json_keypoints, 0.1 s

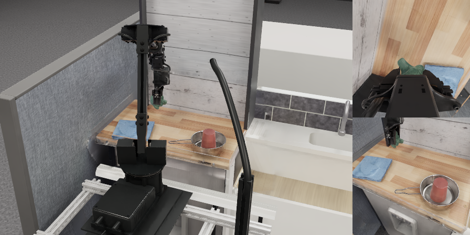R 352 128 76, 1 0 -100, -93 -36 -1, 39. Camera -762 -407 678, 81 34 -48, 39 -92 0
{"arm": {"points": [351.7, 127.2, 195.5, 379.8, 138.2, 75.7, 324.8, 117.1, 75.4]}}

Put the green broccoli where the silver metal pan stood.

{"arm": {"points": [351.7, 141.3, 184.4, 360.2, 144.7, 64.4, 341.5, 137.5, 64.5]}}
